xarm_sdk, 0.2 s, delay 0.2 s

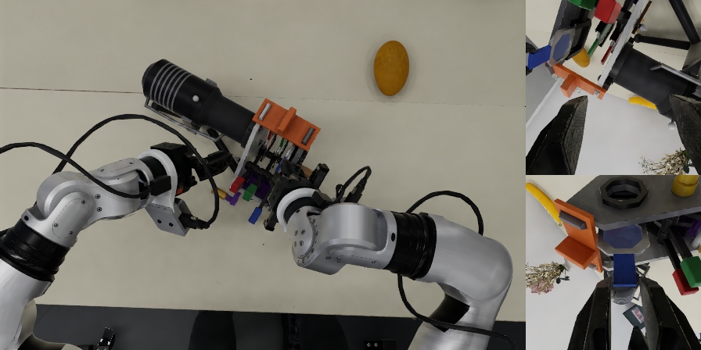R 313 -9 210, 68 22 -70, -72 40 -57, 16. L 333 95 211, 48 -51 -71, 25 86 -45, 59. Camera 144 13 840, 25 1 -97, 3 -100 0
right.set_servo_cartesian([313.1, -9.2, 210.5, -140.7, 25.7, -99.8])
right.set_gripper_position(171)
left.set_servo_cartesian([332.7, 95.1, 210.5, -148.0, 32.6, -177.5])
left.set_gripper_position(611)

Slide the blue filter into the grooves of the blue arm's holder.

right.set_servo_cartesian([314.4, -9.4, 204.6, -141.0, 25.6, -99.8])
right.set_gripper_position(0)
left.set_servo_cartesian([332.8, 95.4, 210.5, -148.0, 32.6, -177.5])
left.set_gripper_position(620)
